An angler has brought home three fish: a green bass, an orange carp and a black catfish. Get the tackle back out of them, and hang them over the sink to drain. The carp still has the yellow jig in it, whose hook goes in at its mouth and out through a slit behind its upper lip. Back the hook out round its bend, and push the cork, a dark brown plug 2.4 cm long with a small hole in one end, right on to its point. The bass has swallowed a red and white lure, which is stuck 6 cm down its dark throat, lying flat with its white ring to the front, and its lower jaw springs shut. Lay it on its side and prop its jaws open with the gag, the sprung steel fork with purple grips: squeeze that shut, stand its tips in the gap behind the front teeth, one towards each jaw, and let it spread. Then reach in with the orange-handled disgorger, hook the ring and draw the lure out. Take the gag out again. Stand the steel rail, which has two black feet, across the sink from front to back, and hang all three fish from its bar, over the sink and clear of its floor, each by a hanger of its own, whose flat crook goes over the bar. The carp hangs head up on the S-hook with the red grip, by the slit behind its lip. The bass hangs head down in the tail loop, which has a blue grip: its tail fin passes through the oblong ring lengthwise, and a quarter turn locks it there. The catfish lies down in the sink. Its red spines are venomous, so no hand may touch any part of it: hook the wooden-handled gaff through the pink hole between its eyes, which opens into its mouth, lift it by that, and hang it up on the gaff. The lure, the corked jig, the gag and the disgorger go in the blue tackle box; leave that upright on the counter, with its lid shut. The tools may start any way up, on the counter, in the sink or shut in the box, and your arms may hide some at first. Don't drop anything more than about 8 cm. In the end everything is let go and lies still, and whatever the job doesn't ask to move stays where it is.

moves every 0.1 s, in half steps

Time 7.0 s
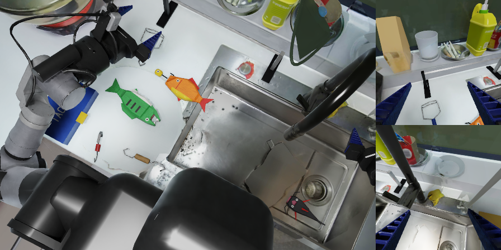C580 R614694285517558580598500480104e594696187 L475695360565528570573501432103e396700260

R507526517500510492460 L473504476482492495460
R513552532502522485460 L446508453466486489460
R498558540509522489460 L420510435455480485461
R496548540518520491465 L405516426444476484480
R493538535526518491477 L404518431441474487492
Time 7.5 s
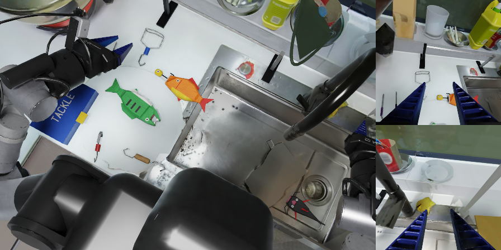C580 R618704293539546580591492460039e583706187 L459699345560547564580466451050e389694252

R488532530531516492492 L407520438439474490500
R484524517530512488500 L414528449440474494500
R483518507530506481500 L421534459439472496500
R479514491522496475500 L434542470439470498500
R476516480515490471500 L440546477440468502500
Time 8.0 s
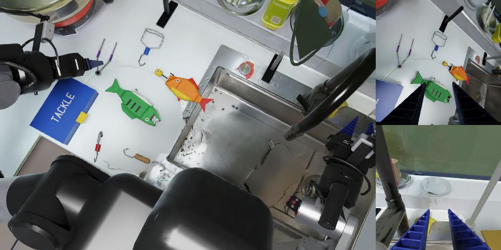C580 R615706295548515586587487453035e562714176 L439708333549576543584446499050e381681251

R464520475508478467500 L451552474441466506500
R451530472499468467500e521448401 L458556474442462508500
R437538465492454471500e567414397 L459556464445460511500
R420546464487446476500 L459554455447456512500
R414544459485442481500 L458550443449454512500
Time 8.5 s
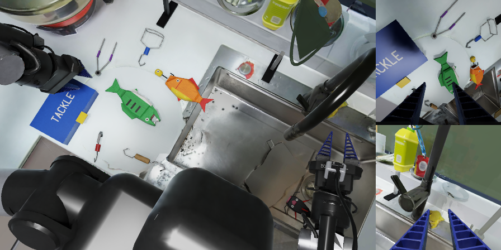C580 R598713288514507599592462489035e573695155 L428721323532594514576466555050e378669259

R405540457482438488500 L455548435451454511500
R405532455481438491500 L455546425451452511500e491460490
R402528454479438493500 L454546421453450511500e489458484
R399524451479438498500 L467552441467464509500
R399520449477438498500 L488554462483480505500
